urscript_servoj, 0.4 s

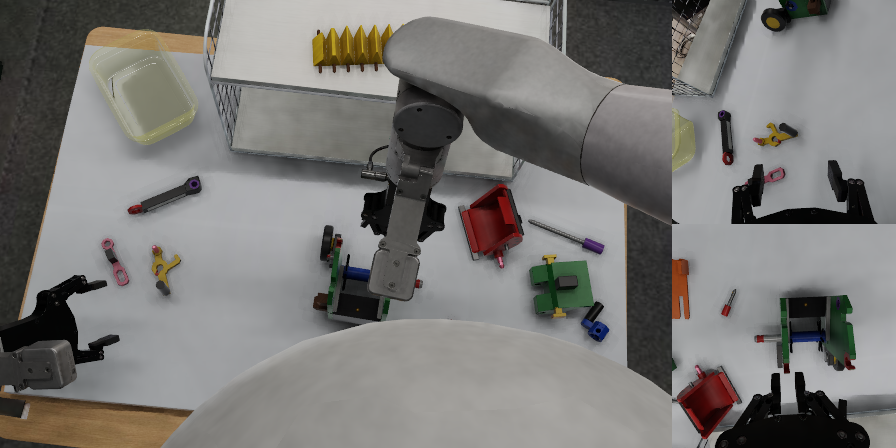R joints 84 7 -119 -66 5 -31 62, 377 -6 154, -23 2 -97, 5 100 1, 13. L joints -25 77 94 -81 -10 -37 9, 266 336 83, 52 -59 -62, -85 -28 -44, 60. Camera 96 34 1021, 32 4 -95, 11 -99 0
servoj([1.4640, 0.1262, -2.0792, -1.1450, 0.0943, -0.5446, 1.0806]) # right
rq_move(206) # right
servoj([-0.4354, 1.3496, 1.6421, -1.4160, -0.1796, -0.6509, 0.1573]) # left
rq_move(36) # left

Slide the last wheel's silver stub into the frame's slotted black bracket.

servoj([1.4741, 0.1201, -2.0899, -1.1438, 0.0967, -0.5451, 1.0751]) # right
rq_move(209) # right
servoj([-0.4256, 1.4053, 1.6634, -1.3496, -0.3545, -0.7243, -0.0003]) # left
rq_move(34) # left
